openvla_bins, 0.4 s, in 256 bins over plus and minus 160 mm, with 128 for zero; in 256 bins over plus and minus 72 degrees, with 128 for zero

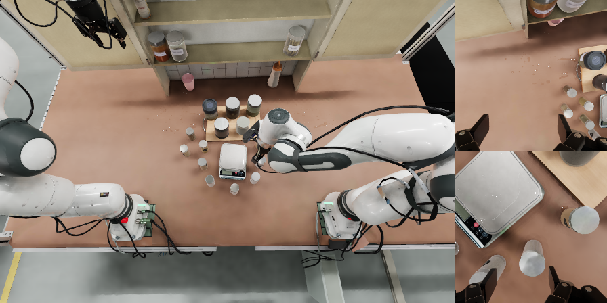R 164 23 955, -2 39 92, 69 -66 29, 64. L -415 -382 706, 4 34 94, 99 12 -8, 85. Camera 1048, -1 -36 -93

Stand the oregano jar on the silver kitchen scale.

128 128 128 128 128 128 194 128 128 128 128 128 128 255
